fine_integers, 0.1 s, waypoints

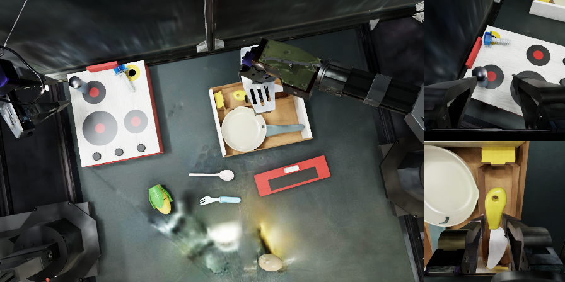R 283 -73 62, -5 -3 -100, 100 2 -5, 20. L 335 344 172, 24 -66 -71, -94 -33 -1, 45. Camera 131 54 767, 7 -2 -100, -19 -98 0
28324,-7342,6210,-21884,-22311,900,1991,33525,34421,17239,20868,-14849,8626,4545

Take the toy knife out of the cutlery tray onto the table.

28723,-6847,7681,-21906,-22314,276,0,33490,34417,17196,20900,-14848,8669,4612
